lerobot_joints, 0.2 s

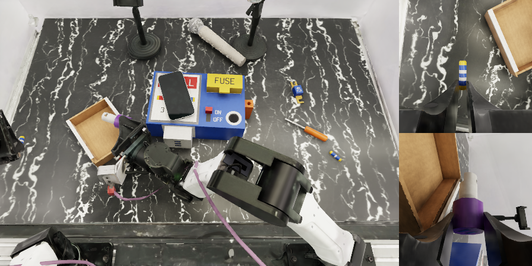R joints 63 137 68 64 8 -80, 318 200 74, 56 82 -9, 17 -1 99, 36. L joints 28 53 50 -47 11 12, 222 396 172, 64 12 -76, 20 -98 1, 8. Camera -2 1 717, 42 0 -91, 0 -100 0
{"right_j1.pos": 62.8, "right_j2.pos": 136.9, "right_j3.pos": 68.1, "right_j4.pos": 63.9, "right_j5.pos": 7.7, "right_j6.pos": -80.4, "right_grip.pos": 39, "left_j1.pos": 27.6, "left_j2.pos": 53.4, "left_j3.pos": 49.8, "left_j4.pos": -47.5, "left_j5.pos": 10.6, "left_j6.pos": 12.2, "left_grip.pos": 9}

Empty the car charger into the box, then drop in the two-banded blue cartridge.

{"right_j1.pos": 62.8, "right_j2.pos": 130.4, "right_j3.pos": 68.9, "right_j4.pos": 45.3, "right_j5.pos": 7.1, "right_j6.pos": -80.7, "right_grip.pos": 0, "left_j1.pos": 27.7, "left_j2.pos": 53.4, "left_j3.pos": 50.2, "left_j4.pos": -44.7, "left_j5.pos": 11.7, "left_j6.pos": 12.6, "left_grip.pos": 0}
